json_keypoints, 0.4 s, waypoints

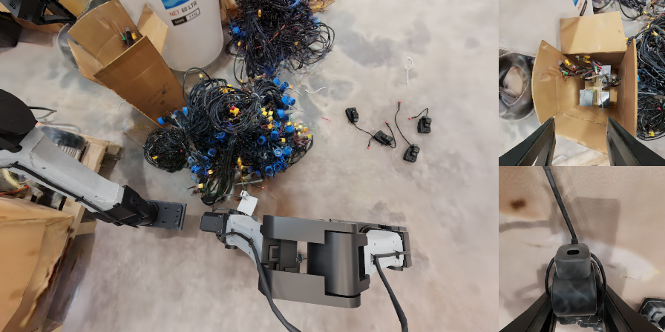R -4 46 41, 0 -3 -100, -21 -98 3, 41. L 435 472 465, 52 -10 -85, -61 -74 -29, 50. Camera 49 -2 738, 23 7 -97, 10 -99 -4
{"right": {"points": [-3.9, 49.2, 160.8, 2.7, 75.6, 40.0, -9.8, 15.9, 41.7]}, "left": {"points": [372.4, 484.5, 567.1, 413.8, 446.8, 455.4, 456.3, 498.1, 475.5]}}

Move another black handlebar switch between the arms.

{"right": {"points": [-8.5, 52.4, 148.2, -7.0, 59.3, 28.0, -10.8, 39.7, 28.5]}, "left": {"points": [372.4, 484.6, 567.1, 413.7, 446.7, 455.3, 456.4, 498.2, 475.5]}}
